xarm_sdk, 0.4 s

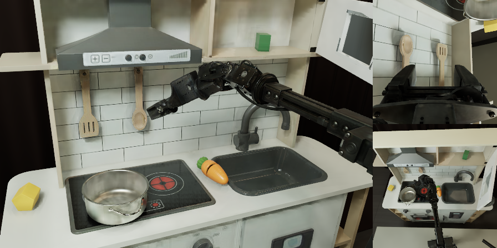R 372 121 241, 67 52 -53, -61 79 -1, 49. Camera -200 336 460, 84 -39 -38, -41 -91 3
arm.set_servo_cartesian([371.6, 120.8, 240.9, -179.4, 58.3, -141.8])
arm.set_gripper_position(834)

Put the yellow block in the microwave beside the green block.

arm.set_servo_cartesian([374.5, 230.7, 178.0, -180.9, 53.3, -122.3])
arm.set_gripper_position(850)
